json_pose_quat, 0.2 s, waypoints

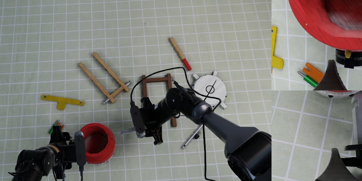R 276 18 48, -11 47 -87, 97 24 0, 36. L 220 231 78, 35 -16 -92, -94 -3 -35, 51. Camera -5 42 1074, 37 -2 -93, -4 -100 0
{"right": {"position": [0.276, 0.018, 0.048], "rotation": [0.198, -0.596, -0.762, -0.156], "gripper": 0.036}, "left": {"position": [0.220, 0.231, 0.078], "rotation": [0.067, -0.696, 0.691, -0.183], "gripper": 0.051}}

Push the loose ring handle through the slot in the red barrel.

{"right": {"position": [0.265, 0.015, 0.047], "rotation": [0.195, -0.620, -0.741, -0.166], "gripper": 0.000}, "left": {"position": [0.223, 0.236, 0.083], "rotation": [0.025, -0.702, 0.690, -0.173], "gripper": 0.052}}
